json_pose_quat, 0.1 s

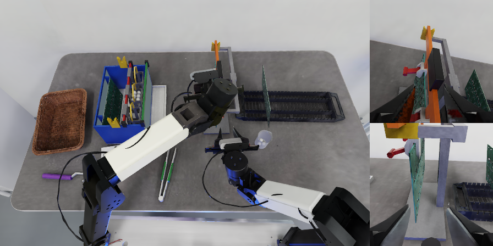R 352 -112 154, 97 8 -22, 8 -100 -2, 41. L 446 -59 300, 90 -13 -42, 0 -96 29, 31. Camera -7 5 870, 47 4 -88, 4 -100 -2
{"right": {"position": [0.352, -0.112, 0.154], "rotation": [0.033, -0.779, -0.024, -0.626], "gripper": 0.041}, "left": {"position": [0.446, -0.059, 0.300], "rotation": [0.124, 0.838, 0.078, 0.526], "gripper": 0.031}}

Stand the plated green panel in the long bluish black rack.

{"right": {"position": [0.373, -0.085, 0.154], "rotation": [0.015, -0.764, -0.016, -0.645], "gripper": 0.040}, "left": {"position": [0.445, -0.052, 0.288], "rotation": [0.177, 0.847, 0.102, 0.492], "gripper": 0.032}}
